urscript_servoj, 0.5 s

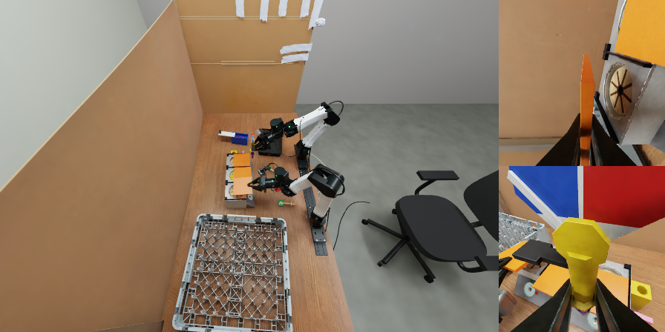R joints 14 62 38 5 -10 -3, 354 -133 252, 87 39 -32, 40 -92 -2, 23. L joints -40 96 29 56 -40 77, 376 76 171, 99 1 -14, -14 -12 -98, 8. Camera 379 622 1060, 0 -61 -79, -100 0 0
servoj([0.2499, 1.0765, 0.6613, 0.0893, -0.1763, -0.0443]) # right
rq_move(191) # right
servoj([-0.6989, 1.6800, 0.5107, 0.9809, -0.6978, 1.3436]) # left
rq_move(233) # left

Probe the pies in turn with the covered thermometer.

servoj([0.0575, 0.8892, 0.5382, -0.0154, -0.2573, -0.0877]) # right
rq_move(255) # right
servoj([-0.7161, 1.7766, 0.5204, 1.0590, -0.7332, 1.3279]) # left
rq_move(255) # left
